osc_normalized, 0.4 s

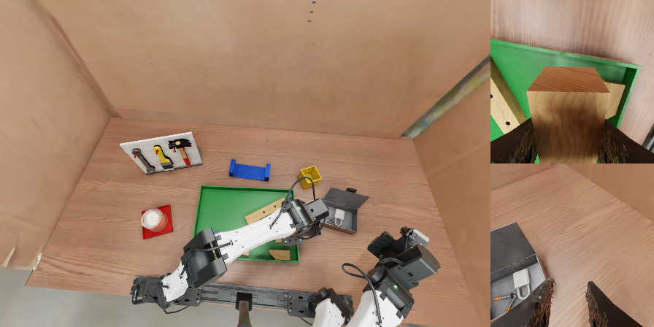R 210 -445 192, 63 -49 -60, -62 -79 -1, 28. L 217 -137 112, 3 -11 -99, -99 -17 -1, 48. Camera 62 10 881, 48 3 -87, 8 -100 1

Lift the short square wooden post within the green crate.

[0.033, 0.035, 0.043, 0.024, -0.065, -0.016, 0.40, 0.135, -0.015, 0.023, -0.210, 0.081, 0.398, 0.92]
